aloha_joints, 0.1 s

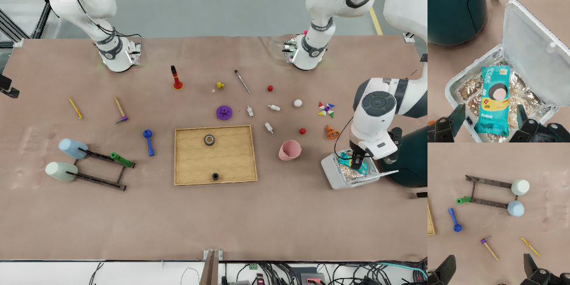R joints 2 1 -3 -82 0 80 3, 537 -529 501, -8 -1 -100, -4 -100 1, 85. L joints -10 15 8 -121 34 141 -94, 613 575 154, 16 37 -91, 91 -41 0, 67. Camera 829 28 933, -34 -2 -94, 0 100 -2
[-0.178, 0.262, 0.133, -2.105, 0.602, 2.461, -1.645, 0.79, 0.035, 0.018, -0.056, -1.434, 0.008, 1.397, 0.055, 1.00]

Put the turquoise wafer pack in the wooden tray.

[-0.177, 0.262, 0.134, -2.105, 0.603, 2.465, -1.644, 0.79, 0.035, 0.018, -0.056, -1.434, 0.008, 1.397, 0.055, 1.00]
